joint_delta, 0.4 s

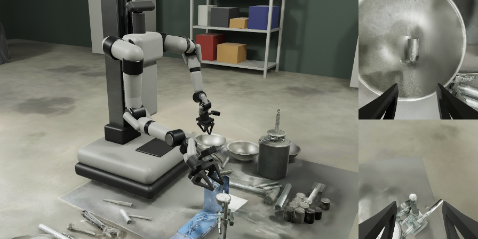R joints 10 -1 18 -103 -4 30 -6, 603 -335 291, 86 -21 -46, -24 -97 -1, 53. L joints 7 86 -52 -100 134 -14 19, 173 450 135, 10 19 -98, 92 -40 2, 45. Torso joints 129. Base. Camera 1064 -1358 947, -48 80 -34, 86 52 0

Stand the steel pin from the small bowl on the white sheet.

R523504494427503552500501 L500500497501501498502499 B500500500
